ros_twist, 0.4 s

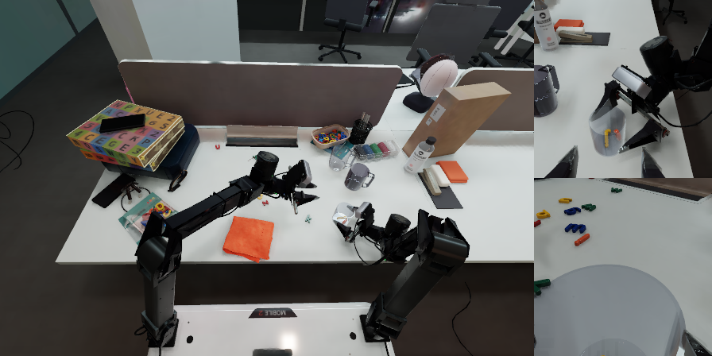R 356 -283 43, 70 67 -23, 69 -72 -1, 86. L 333 -134 227, 2 -96 -29, -100 -2 0, 36. Camera -78 34 817, 62 -3 -79, -2 -100 3

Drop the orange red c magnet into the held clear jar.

right_twist: {linear: {x: -0.012, y: -0.009, z: 0.003}, angular: {x: 0.00, y: 0.00, z: 0.00}}
right_gripper: {position: 0.087}
left_twist: {linear: {x: 0.000, y: 0.001, z: 0.000}, angular: {x: -0.02, y: 0.00, z: 0.00}}
left_gripper: {position: 0.036}
